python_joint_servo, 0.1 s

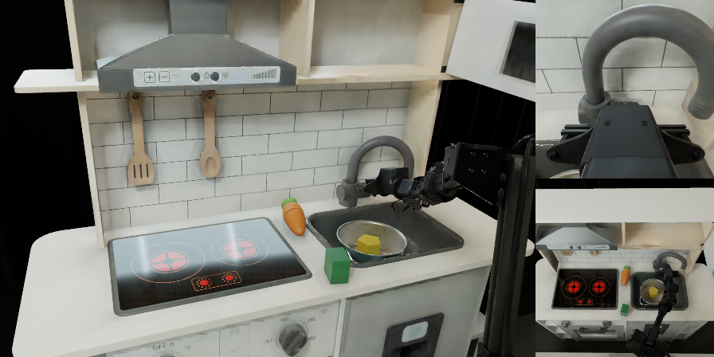R joints -30 17 14 113 24 -123, 437 -183 108, 94 -10 -33, -11 -99 0, 3. Camera -187 333 446, 83 -39 -39, -41 -91 4
arm.servo_j([-0.521, 0.302, 0.243, 1.966, 0.426, -2.154])
arm.gripper.move(0.003)

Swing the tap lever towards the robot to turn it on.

arm.servo_j([-0.529, 0.293, 0.258, 2.024, 0.447, -2.212])
